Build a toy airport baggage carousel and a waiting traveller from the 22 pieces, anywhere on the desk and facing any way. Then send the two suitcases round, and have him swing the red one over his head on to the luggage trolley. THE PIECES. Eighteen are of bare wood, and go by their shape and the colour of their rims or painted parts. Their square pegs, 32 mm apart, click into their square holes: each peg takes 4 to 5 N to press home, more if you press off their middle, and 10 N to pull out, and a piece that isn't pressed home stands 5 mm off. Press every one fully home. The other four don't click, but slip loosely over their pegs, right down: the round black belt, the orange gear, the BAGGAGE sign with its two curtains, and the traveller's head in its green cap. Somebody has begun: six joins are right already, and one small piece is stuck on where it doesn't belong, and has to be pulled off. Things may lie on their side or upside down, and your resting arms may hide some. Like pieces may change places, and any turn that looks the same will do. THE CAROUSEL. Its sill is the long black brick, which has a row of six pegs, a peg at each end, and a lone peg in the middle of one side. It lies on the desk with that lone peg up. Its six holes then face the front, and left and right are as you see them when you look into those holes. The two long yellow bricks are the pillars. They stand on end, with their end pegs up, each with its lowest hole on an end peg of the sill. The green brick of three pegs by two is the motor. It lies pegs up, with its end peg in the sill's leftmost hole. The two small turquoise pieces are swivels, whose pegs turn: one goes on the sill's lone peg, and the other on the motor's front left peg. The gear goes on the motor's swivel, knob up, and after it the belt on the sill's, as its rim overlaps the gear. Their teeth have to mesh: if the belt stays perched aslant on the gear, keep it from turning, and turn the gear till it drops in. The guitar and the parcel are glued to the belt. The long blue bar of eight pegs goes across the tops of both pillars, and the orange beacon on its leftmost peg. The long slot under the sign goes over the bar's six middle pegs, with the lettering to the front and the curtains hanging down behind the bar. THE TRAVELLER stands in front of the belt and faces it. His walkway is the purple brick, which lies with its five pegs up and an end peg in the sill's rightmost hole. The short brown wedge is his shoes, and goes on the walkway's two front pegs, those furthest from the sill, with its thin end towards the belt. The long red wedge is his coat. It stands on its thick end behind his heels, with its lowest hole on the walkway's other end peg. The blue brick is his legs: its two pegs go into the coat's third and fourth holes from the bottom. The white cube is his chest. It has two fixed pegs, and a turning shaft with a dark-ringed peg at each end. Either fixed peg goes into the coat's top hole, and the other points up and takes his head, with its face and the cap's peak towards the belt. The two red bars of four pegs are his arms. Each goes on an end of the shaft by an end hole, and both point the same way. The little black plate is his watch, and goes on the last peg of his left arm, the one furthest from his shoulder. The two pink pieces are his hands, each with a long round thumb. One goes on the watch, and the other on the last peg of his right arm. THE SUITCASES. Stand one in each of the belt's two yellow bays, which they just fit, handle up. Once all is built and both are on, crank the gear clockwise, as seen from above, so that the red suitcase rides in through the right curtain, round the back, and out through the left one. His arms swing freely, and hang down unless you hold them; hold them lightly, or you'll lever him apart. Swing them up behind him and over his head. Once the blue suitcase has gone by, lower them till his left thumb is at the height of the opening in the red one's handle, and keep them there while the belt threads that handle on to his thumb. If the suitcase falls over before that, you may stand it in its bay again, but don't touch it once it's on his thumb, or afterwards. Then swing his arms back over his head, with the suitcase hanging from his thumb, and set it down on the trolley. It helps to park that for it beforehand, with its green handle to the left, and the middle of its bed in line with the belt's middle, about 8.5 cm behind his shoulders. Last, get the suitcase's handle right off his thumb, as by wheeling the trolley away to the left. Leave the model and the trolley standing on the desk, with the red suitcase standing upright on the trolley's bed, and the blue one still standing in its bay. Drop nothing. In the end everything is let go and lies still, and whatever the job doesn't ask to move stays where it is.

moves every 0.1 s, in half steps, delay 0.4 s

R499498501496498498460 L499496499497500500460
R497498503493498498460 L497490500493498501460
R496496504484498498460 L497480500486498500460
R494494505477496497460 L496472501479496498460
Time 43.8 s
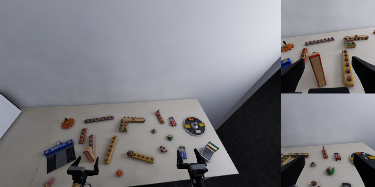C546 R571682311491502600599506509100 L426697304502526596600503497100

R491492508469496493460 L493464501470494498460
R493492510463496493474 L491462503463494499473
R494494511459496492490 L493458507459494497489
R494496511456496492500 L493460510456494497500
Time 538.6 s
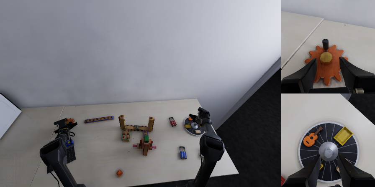C546 R626722380523593530577501437034 L346734382459550576588499548048

L497496503
L497496503
L497496503
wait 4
L494506505
L491510511
L490514512
L494510508
L494510508
L494512508
L493514510
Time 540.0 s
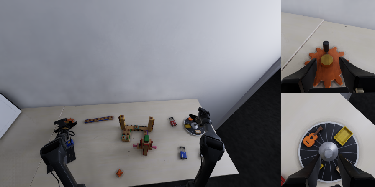C546 R626722380523593530577501437034 L344734384458549577588499548048

L494514505
L496512504
L499510501
L500508500
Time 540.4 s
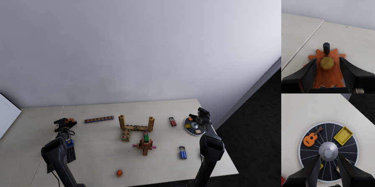C546 R626722380523593530577501437034 L343735386458548577588499548048

L501508499
L501506499
L503506497
L503506497
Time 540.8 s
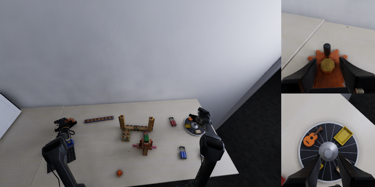C546 R626722380523593530577501437034 L342736386458548577587499548048

L503506497499500499467
L503506497499500499467
L503506497499500499480
L503506497499500499487
L503508497499500499487
L503508497499500499487
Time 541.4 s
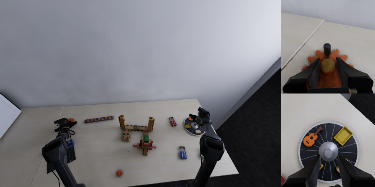C546 R626722380523593530577501437034 L342736387458548577587499549028

L502506496
L502506496
L503506497
L503506497
L503506497
L503506497
L503506497
L503506497
L502506496
L502506496
L503506497
L503506497
L503506497
L503506497
L503506497
L503506497
L502506496
L502506496
L502506496
L503506497
L503506497
L503506497
L503506497
L503506497
L503506497
L503492497
L503476497
L516454496
L530432497499504499490
L560412496501508501490
L586396501506512503490
L596404500505516506490
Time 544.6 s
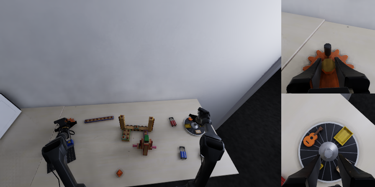C546 R626722380523593530577501437034 L343736385458550576587498549028

L592414496505514506490
L582426488506512503490
L554446493506508503490
L554450493506508503490
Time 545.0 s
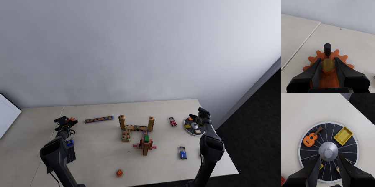C546 R626722380523593530577501437034 L354725384462551577589497546028

L565450491506508503490
L580444488507510502490
L558450495507508504490
L561454495508510503490
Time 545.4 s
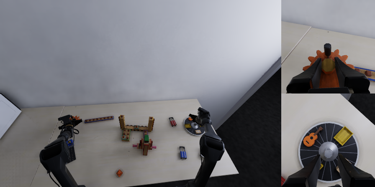C546 R626722380523593530577501437034 L364718381466551579591498541028

L567458492507512504490
L584456490508514503490
L562458496508510503490
L562458496508512503490
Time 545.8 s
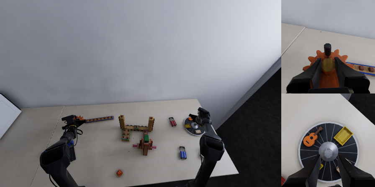C546 R626722380523593530577501437034 L374714379469551581593497537028

L568460494508512503490
L584462490508514503490
L564468495508512503490
L562468493510512502490
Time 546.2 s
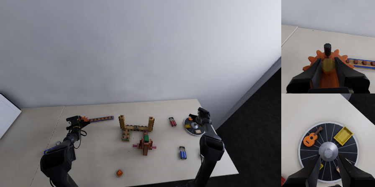C546 R626722380523593530577501437034 L385711376474551582595496532028

L570468489510512502490
L585468486510516502490
L562470493510512502490
L561472492508512503490
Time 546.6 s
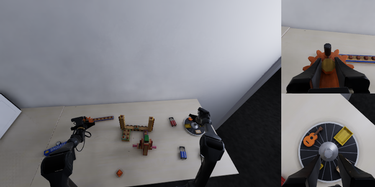C546 R626722380523593530577501437034 L396710374480551584597496525028

L568474488510514502490
L584474481508516503490
L560474488508512503490
L560476485508512503490
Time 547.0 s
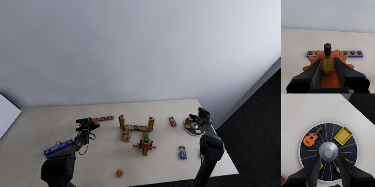C546 R626722380523593530577501437034 L407709371486550585598495519028

L567478481508514500490
L581480476508518500490
L560480485507514502490
L557480482507512502490
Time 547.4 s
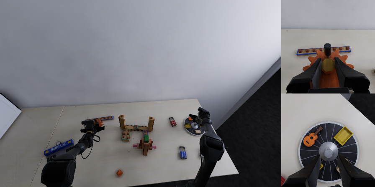C546 R626722380523593530577501437034 L418709368492550586599496512028

L564482475507514502490
L579484467507518502490
L556484478507512502490
L557484479508514503490
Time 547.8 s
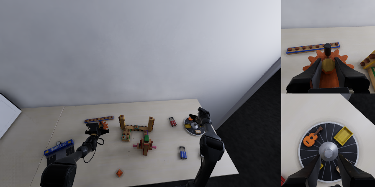C546 R626722380523593530577501437034 L429709363499551586600495504028

L563486476510514502490
L577488468507518502490
L556486478507514502490
L557488485507514502490
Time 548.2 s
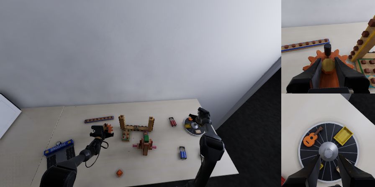C546 R626722380523593530577501437034 L439710358505551586600495497028

L567490486507516502490
L582494485506518503490
L587502493506518503490
L579506502504516502490
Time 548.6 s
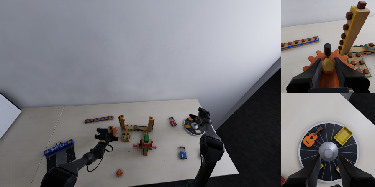C546 R626722380523593530577501437034 L449711353512551585599496488028

L570498511506512500490
L552490514508508500490
L541494514508506500490
L532500511507506499490
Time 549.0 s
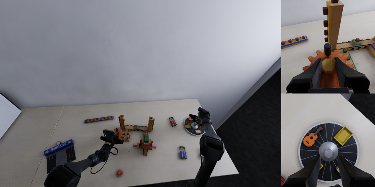C546 R626722380523593530577501437034 L462714350520552583598498478028

L528502509507506499490
L525500509507504499490
L525494509507504499490
L522492509507504499490
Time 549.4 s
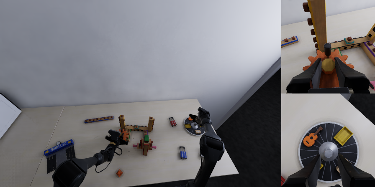C546 R626722380523593530577501437034 L468716351522553582597498475028

L517494509509504497490
L514496509509502497490
L513496507509504497490
L511492506507504499490
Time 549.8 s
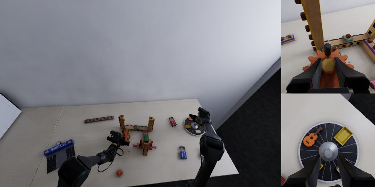C546 R626722380523593530577501437034 L470719351523553581596499474028

L510488505507504499490
L508488503506504500490
L508488503506504500490
L508488503506504500490
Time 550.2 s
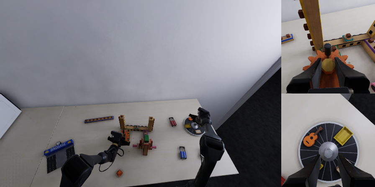C546 R626722380523593530577501437034 L471721352523552582597498474028

L508488503506504500490
L508488503506504500490
L508488503506504500490
L508488503
L506492503
L504494502
L504494502
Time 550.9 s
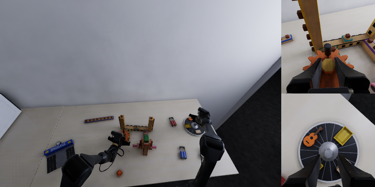C546 R626722380523593530577501437034 L471720352524551582596499473028

L503494500
L503494500
L503494500
L503496500
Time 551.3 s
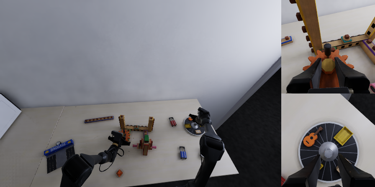C546 R626722380523593530577501437034 L472720352525550583596499472028

L504494502
L501496501
L501496501
L501496501
L501496501
L501496501
L501496501
L501496501
L501496501
L500502503
L500506506499500499490
L498506504
L498506504
L498510504
L497516503
L497514503
L497516503
L499518501
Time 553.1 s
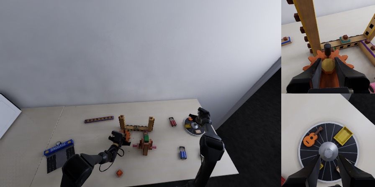C546 R626722380523593530577501437034 L472720352526550582596498471028

L499516501
L497514500
L496514498
L497514497
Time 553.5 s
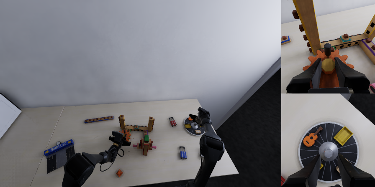C546 R626722380523593530577501437034 L472722352525550583596498472028

L497514497
L497514497
L497514497
L497514497
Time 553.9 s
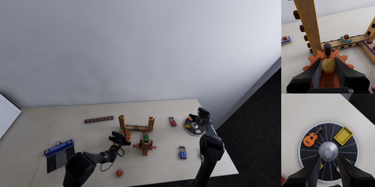C546 R626722380523593530577501437034 L472722353525549584596498472028

L497512497
L497512497
L497512497
L497512497
L497512497
L494510497
L492508497
L492506497
L490506495
L490506495
L490506495494498503490
L490506495494498503490
L490506495494498503490
L493506496
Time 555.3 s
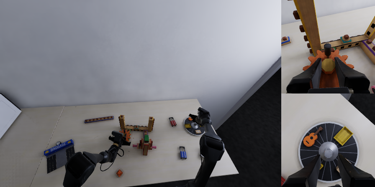C546 R626722380523593530577501437034 L472722353526549583596498471028

L493504496
L493504496
L493504496
L493504496
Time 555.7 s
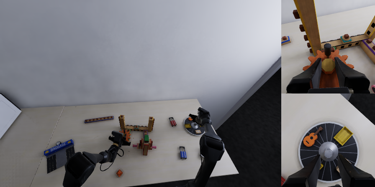C546 R626722380523593530577501437034 L472722353526549583596498471028

L493504496
L494504497
L496502498
hold
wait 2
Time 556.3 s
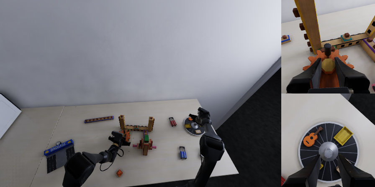C546 R626722380523593530577501437034 L472723352525551582596498471028

hold
L499500501503500500490
L501502504
L500502506
L501502507504500499490
L501502507
L501502507
L501500507
L501498507
L501496507
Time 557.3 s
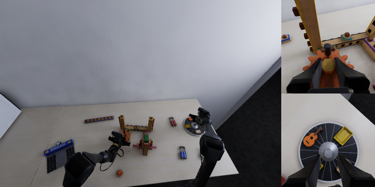C546 R626722380523593530577501437034 L472723352525551582596498472028

L501496507
L501496507
L501496507
L501496507
L501496507
L501496507
L500494506
L501494504
L501492504
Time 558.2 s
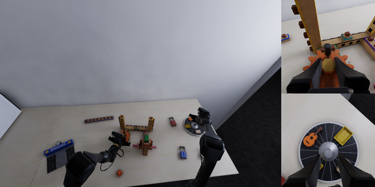C546 R626722380523593530577501437034 L472724352525551582596498472028

L501492504
L501492504
L501492504
L501492504
L501492504
L501494504
L501494504
L501494504
L501494504
L501494504
L500494503
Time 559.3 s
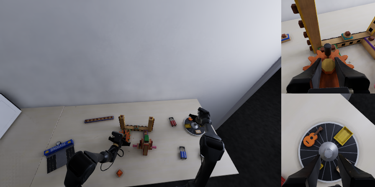C546 R626722380523593530577501437034 L472724353525551582596499472028

L501494501
L501496501
L501496501503500500518
L501496501503500500518
L501496501501500499512
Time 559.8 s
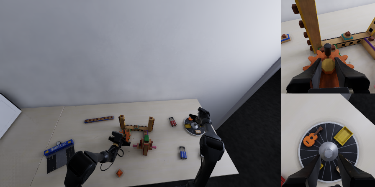C546 R626722380523593530577501437034 L472724353525551582596499472028

L502506496
L500512492493502501500
L503512492494502503500
R507520507 L501508480494502503500
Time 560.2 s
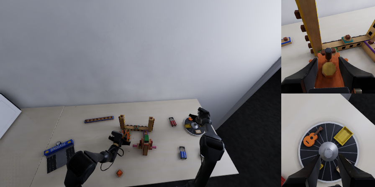C546 R626722380523593530577501437034 L472722354525547585596499472044

R511540514 L499502470494502503500
R512550519 L493490452493502504500
R514548520 L486486436491502503500
R515530519 L484484425491512503500
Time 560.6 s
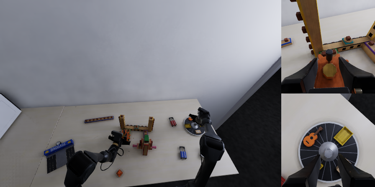C546 R626723380523593529577501437034 L471721354525546585596498472044

R515518516 L482488423489520502500
R514506512 L486498430487526504500
R513500507 L491506437487526504500
R513498505 L492516445487522507500
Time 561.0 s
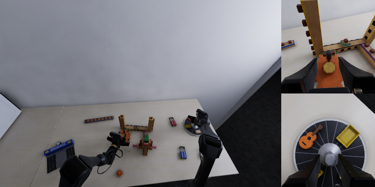C546 R626732382522593528578501437034 L469715349526544586596498472044

R513496505 L492522450486520508500
R513496505 L491526459487516510500
R511496503 L491526464487512507500
R511496503503502497474 L492526471488506508500
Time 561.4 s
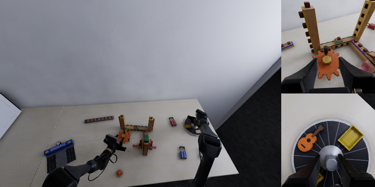C546 R626733383522593529578501437034 L468710340538544581591497459044

R511498503503502497474 L494526479490502507500
R508498506503500497487 L492526483490500507500
R507498504501500499489 L492526483490500507500
R507498504501500499489 L492526483489500505500
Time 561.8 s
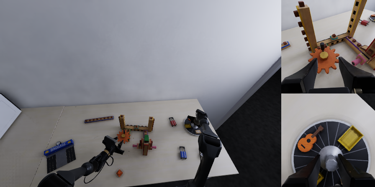C546 R627733383522593529578501437021 L468710337543545578588497453044

R507498504501500499489 L493526484489500505500
R505482506 L493524484490500507500
R504464504 L493524484490500507500
R491440503503498497490 L493524484490500507500
R477416502503494497490 L493524484490500507500
R481418507506494497490 L493524484490500507500
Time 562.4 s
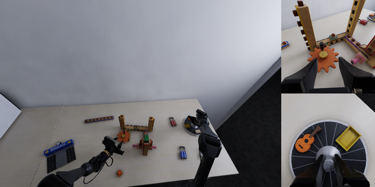C546 R627733383522593528578501437020 L468710337543546578588497453044

R469406508510490496490 L493524484490500507500
R457400507511488495490 L493524484490500507500
R448394503510486496490 L493524484490500507500
R441396495509484495490 L493520487491500505500
